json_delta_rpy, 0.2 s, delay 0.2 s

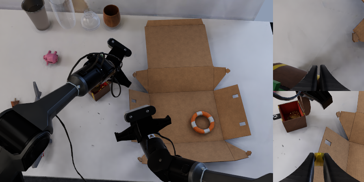R 264 6 143, 75 32 -58, 38 -93 -1, 11. L 434 96 114, 49 -4 -87, -49 -84 -23, 4. Camera -3 3 857, 44 1 -90, 5 -100 2

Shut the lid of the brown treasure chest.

{"right": {"grip": 0.00}, "left": {"position": {"x": -16.9, "y": 16.4, "z": -15.0}, "grip": 0.03}}
